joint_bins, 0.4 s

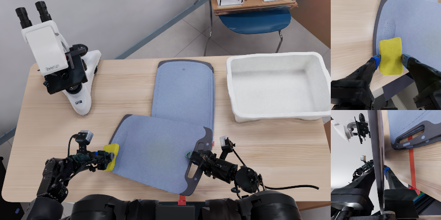R joints -22 11 0 98 78 5 -52, 212 -30 140, 47 78 -41, -16 -39 -91, 7. L joints 12 -52 8 77 -70 -26 41, 234 259 79, 39 -45 -81, -17 -89 41, 51. Camera -3 1 994, 40 5 -91, -1 -100 -6

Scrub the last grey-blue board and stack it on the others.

128 128 128 128 128 128 128 0 130 122 124 126 123 123 130 27
